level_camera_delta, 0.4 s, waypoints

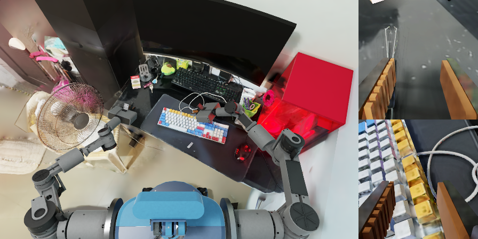R 93 1065 580, -73 62 30, 54 24 81, 25. L -282 1078 619, 27 56 78, 94 1 -33, 28. Camera 1143, 1 89 45, 100 -1 0

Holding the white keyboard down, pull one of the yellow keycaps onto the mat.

R498516498500500500499 L593495461492530504484
